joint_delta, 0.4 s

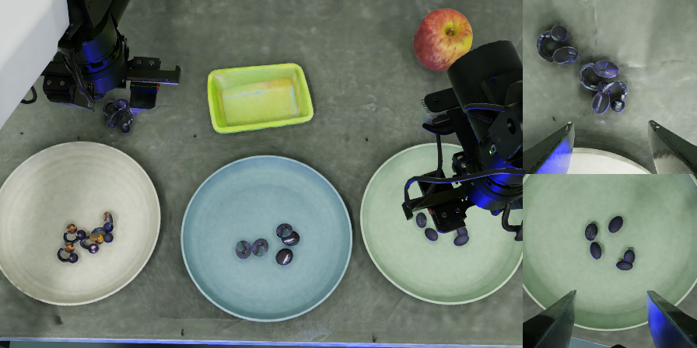R joints 20 90 72 -70 0 1, 264 -211 109, -1 0 -100, 32 -95 0, 45. L joints -17 122 103 -71 -1 -15, 394 183 61, -2 1 -100, -4 -100 -1, 47. Camera 26 6 866, 34 0 -94, 3 -100 1

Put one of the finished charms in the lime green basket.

R500500500500500500499 L501501438565498500499
